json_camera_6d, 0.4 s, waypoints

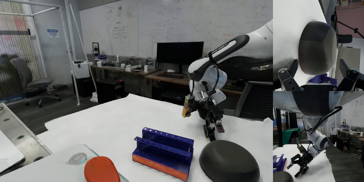R 302 179 545, -6 68 -73, -9 -74 -67, 88. Camera 407, -3 -95 -32
{"arm": {"position": [0.302, 0.179, 0.545], "rotation": [0.994, -0.025, -0.107, -0.091, -0.736, -0.671], "gripper": 0.088}}

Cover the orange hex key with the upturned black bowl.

{"arm": {"position": [0.303, 0.115, 0.551], "rotation": [0.997, 0.000, -0.075, -0.050, -0.744, -0.667], "gripper": 0.088}}
